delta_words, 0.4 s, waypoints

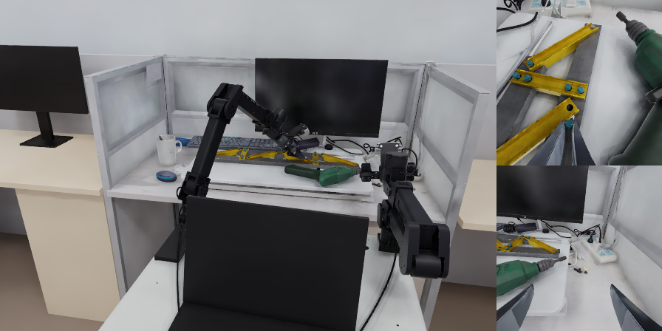R 459 482 1133, 21 11 97, 98 -11 -19, 88. L 220 545 1392, 75 65 8, 12 -1 -99, 9. Camera 593, 0 39 92, 100 -1 0

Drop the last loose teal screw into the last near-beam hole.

R right 0 L right 3 up 7 away 1 tipaway 1 tipright 1 close 9
